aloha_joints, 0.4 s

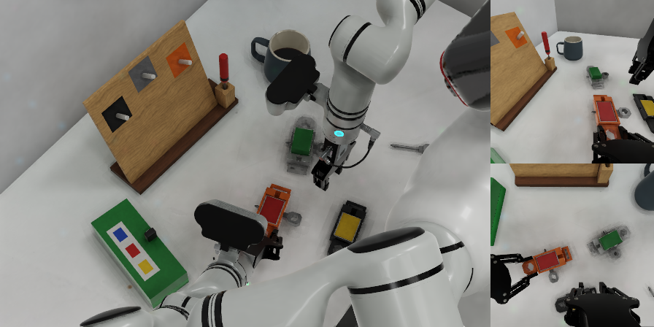R joints 66 106 36 90 60 -83 -94, 224 -34 93, 0 0 -100, 5 -100 0, 32. L joints -40 -74 5 -88 -62 -16 187, 251 105 53, 23 -64 -73, -94 -35 1, 32. Camera -31 463 1079, 33 -37 -87, -75 -66 0
[-0.704, -1.288, 0.085, -1.539, -1.075, -0.279, 3.262, 0.51, 1.159, 1.847, 0.629, 1.577, 1.044, -1.453, -1.646, 0.52]

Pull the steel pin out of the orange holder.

[-0.975, -1.402, 0.213, -1.438, -0.941, -0.348, 2.997, 0.33, 1.159, 1.847, 0.630, 1.577, 1.044, -1.454, -1.647, 0.54]
